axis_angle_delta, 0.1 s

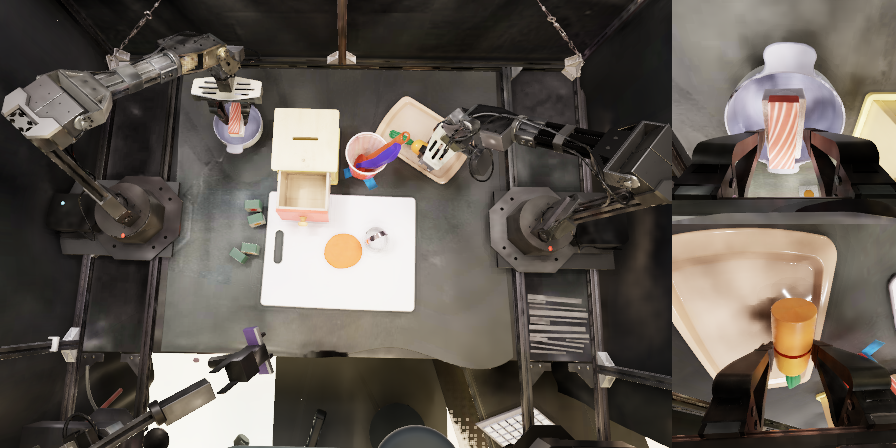R 181 -217 43, 6 21 -97, -83 55 7, 34. L 235 243 66, -21 0 -98, 0 -100 -1, 35. Camera -201 -18 1019, 20 1 -98, 3 -100 -1

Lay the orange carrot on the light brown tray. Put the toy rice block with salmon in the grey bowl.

right position: -0.4 -0.3 -1.3; rotation: -0.53 0.78 0.33 0.5; gripper: 0.0
left position: 0.0 0.4 -2.1; rotation: 0.87 0.18 0.46 0.1; gripper: 0.0
